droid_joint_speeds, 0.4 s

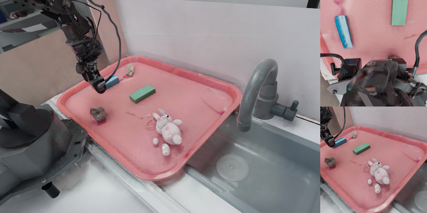R joints 21 -16 53 -1 52 33, 167 66 78, 0 1 -100, -19 -98 0, 43. Camera 4 -359 316, 49 60 -64, 68 -72 -16

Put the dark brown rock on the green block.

[-0.19, -0.22, 0.21, 0.00, 0.01, -0.04, 0.00]
